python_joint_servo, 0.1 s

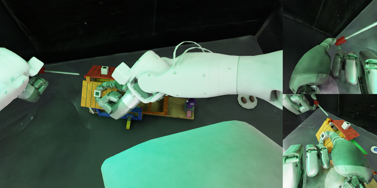R joints 100 -16 -26 82 128 -41 -9, 458 142 193, 54 80 -27, 79 -36 50, 18, tips -44 -81 196, -43 -108 197, -25 -78 97, -5 -81 92, 14 -86 82. L joints 124 -42 -61 81 96 -45 -9, 580 340 192, 83 -26 -50, -49 11 -87, 13, tips -43 83 192, -43 105 193, -27 76 99, -5 78 94, 13 84 84. Camera 159 60 799, 41 -7 -91, -17 -98 0
right.servo_j([1.744, -0.280, -0.453, 1.440, 2.228, -0.722, -0.149])
right.gripper.move(0.018)
right.move_thumb(-0.044, -0.081, 0.196)
right.move_index(-0.043, -0.108, 0.197)
right.move_middle(-0.025, -0.078, 0.097)
right.move_ring(-0.005, -0.081, 0.092)
right.move_little(0.014, -0.086, 0.082)
left.servo_j([2.156, -0.732, -1.071, 1.413, 1.671, -0.780, -0.165])
left.gripper.move(0.013)
left.move_thumb(-0.043, 0.083, 0.192)
left.move_index(-0.043, 0.105, 0.193)
left.move_middle(-0.027, 0.076, 0.099)
left.move_ring(-0.005, 0.078, 0.094)
left.move_little(0.013, 0.084, 0.084)

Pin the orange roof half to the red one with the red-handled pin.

right.servo_j([1.759, -0.267, -0.487, 1.431, 2.233, -0.703, -0.175])
right.gripper.move(0.001)
right.move_index(-0.043, -0.107, 0.197)
left.servo_j([2.148, -0.727, -1.066, 1.409, 1.685, -0.781, -0.153])
left.gripper.move(0.000)
